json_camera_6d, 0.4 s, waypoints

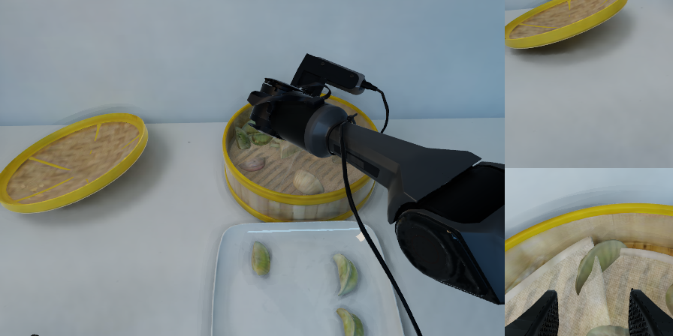R 97 -87 722, 30 -7 95, 86 44 -24, 41. L -267 172 403, 4 -41 91, 100 7 -1, 99. Camera 533, -4 -69 -72
{"right": {"position": [0.097, -0.087, 0.722], "rotation": [0.401, -0.895, -0.195, 0.864, 0.440, -0.243], "gripper": 0.041}, "left": {"position": [-0.267, 0.172, 0.403], "rotation": [0.064, -0.909, -0.413, 0.997, 0.073, -0.007], "gripper": 0.099}}

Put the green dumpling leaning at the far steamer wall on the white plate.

{"right": {"position": [0.117, -0.097, 0.766], "rotation": [0.405, -0.890, -0.211, 0.860, 0.449, -0.242], "gripper": 0.042}, "left": {"position": [-0.267, 0.172, 0.403], "rotation": [0.063, -0.909, -0.413, 0.997, 0.073, -0.007], "gripper": 0.099}}
